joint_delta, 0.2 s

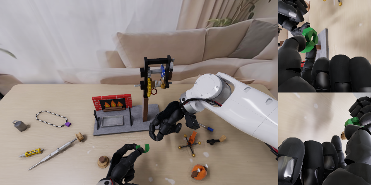R joints -39 -55 27 -70 12 5 62, 400 -64 143, -73 66 -20, -46 -24 85, 19, tips -7 -137 199, 10 -161 199, -4 -123 119, -5 -129 104, 21 -117 97. L joints 92 -60 -32 -114 -43 13 58, 370 -6 139, 71 -67 22, 48 22 -85, 9, tips -8 150 199, 9 159 186, -4 127 108, 4 136 94, 15 128 80. Camera 161 -10 622, 70 1 -72, 0 -100 -1

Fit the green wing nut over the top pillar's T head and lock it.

R497503501496501501498503t500500500i500500500r500500500l500500500 L502501502498502498500491t500500500i500500500
